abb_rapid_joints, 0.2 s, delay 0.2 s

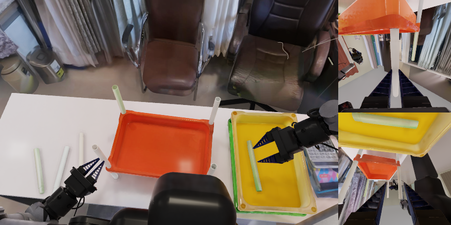R joints 80 -134 -70 -69 -160 87 -25, 344 -290 317, -15 63 -76, -97 -24 0, 51. L joints 0 91 -68 -105 -123 75 94, 292 303 261, 81 -59 0, 59 81 1, 20. Camera 7 2 1204, 48 5 -87, 8 -100 -1
T_ROB_R: MoveAbsJ [79.6,-133.9,-69.8,-69.1,-159.9,86.8,-24.6], vmax, fine, tool0;
T_ROB_R: g_MoveTo 51.2;
T_ROB_L: MoveAbsJ [-0.2,91.3,-67.7,-104.7,-123.4,74.6,94.3], vmax, fine, tool0;
T_ROB_L: g_MoveTo 20.5;

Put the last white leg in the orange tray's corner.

T_ROB_R: g_MoveTo 51.9;
T_ROB_L: MoveAbsJ [-0.3,89.2,-67.9,-102.5,-124.2,74.5,93.7], vmax, fine, tool0;
T_ROB_L: g_MoveTo 0.0;
